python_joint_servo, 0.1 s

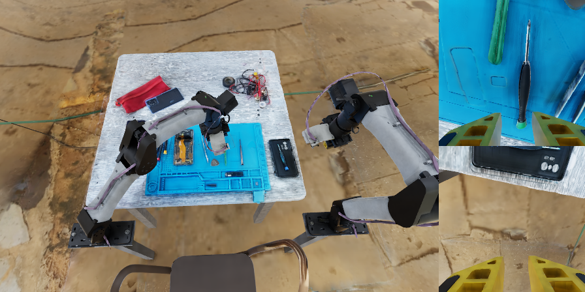R joints 10 75 70 -76 0 -94, 236 -361 175, 16 2 -99, 96 24 16, 19. L joints -50 144 132 -68 -2 116, 345 -3 47, 15 -11 -98, -22 96 -15, 24. Camera -170 13 876, 49 -3 -87, -5 -100 0
right.servo_j([0.168, 1.302, 1.214, -1.319, 0.004, -1.645])
right.gripper.move(0.019)
left.servo_j([-0.876, 2.515, 2.306, -1.179, -0.043, 2.032])
left.gripper.move(0.024)

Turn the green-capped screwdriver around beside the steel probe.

left.servo_j([-0.876, 2.544, 2.291, -1.161, -0.045, 2.024])
left.gripper.move(0.023)
